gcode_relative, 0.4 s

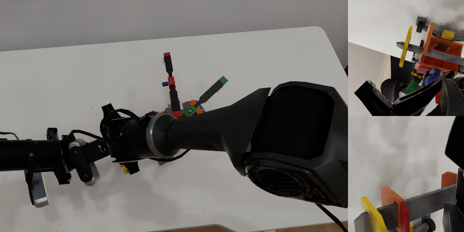R 337 111 108, 46 18 -87, 81 30 50, 13. L 307 165 115, 18 -85 -49, 90 34 -27, 11. Camera 19 24 718, 51 -6 -86, -11 -99 0

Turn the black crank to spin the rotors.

T1 G91 G1 X0.0 Y0.0 Z0.0 A0.0 B0.0 C0.0 S3.3
T2 G91 G1 X3.3 Y1.9 Z2.7 A0.5 B-0.3 C1.2 S0.0
